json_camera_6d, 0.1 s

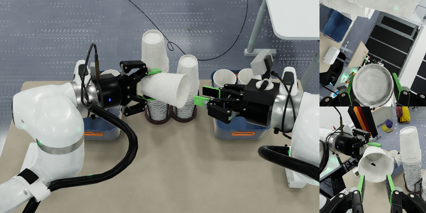R 104 -26 740, -85 -21 47, 51 -49 71, 44. L -7 -60 807, 87 -20 45, 4 -88 -47, 68. Camera 1058, -2 -55 -83
{"right": {"position": [0.104, -0.026, 0.740], "rotation": [-0.081, -0.847, -0.526, 0.514, -0.488, 0.706], "gripper": 0.044}, "left": {"position": [-0.007, -0.060, 0.807], "rotation": [-0.487, -0.424, 0.764, 0.039, -0.884, -0.466], "gripper": 0.068}}

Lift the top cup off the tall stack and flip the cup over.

{"right": {"position": [0.104, -0.026, 0.740], "rotation": [-0.082, -0.847, -0.526, 0.514, -0.488, 0.706], "gripper": 0.044}, "left": {"position": [-0.009, -0.056, 0.809], "rotation": [-0.481, -0.376, 0.792, -0.009, -0.901, -0.433], "gripper": 0.068}}
